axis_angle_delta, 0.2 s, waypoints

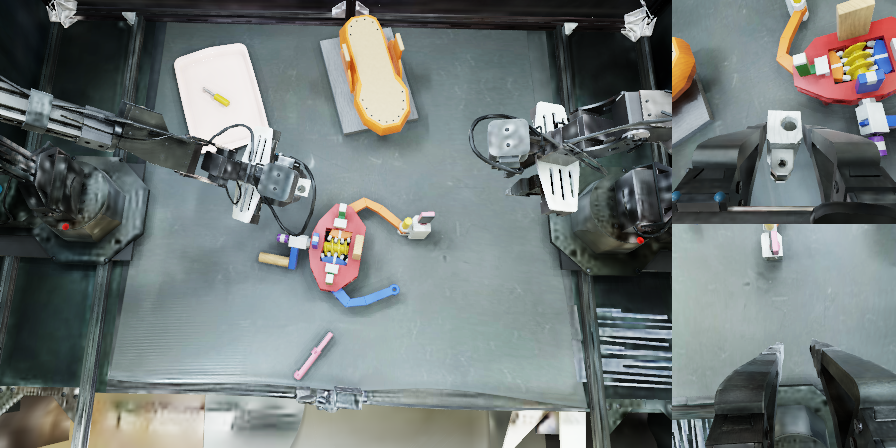R -1 -239 205, 0 33 -94, 100 1 1, 20. L 28 87 92, 7 -68 -73, -92 23 -31, 29. Camera -284 22 937, 28 0 -96, 2 -100 1

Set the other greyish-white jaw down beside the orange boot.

right position: 0.1 0.1 -0.6; rotation: -0.81 0.09 -0.58 1.1; gripper: 2.1
left position: 2.3 -2.2 -0.7; rotation: -0.60 0.66 0.44 11.2; gripper: 0.0
